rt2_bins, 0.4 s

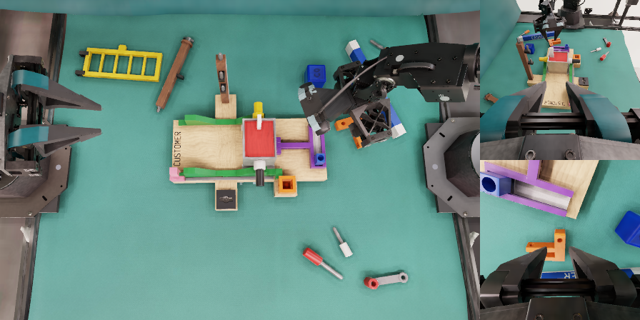R 95 -212 45, -1 -6 -100, 96 29 -3, 29. L 22 216 249, 7 -93 -35, -100 -8 1, 28. Camera -130 10 673, 22 0 -98, 0 -100 0

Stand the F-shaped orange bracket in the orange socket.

0 129 131 114 131 125 128 133 128 128 128 128 128 128 139
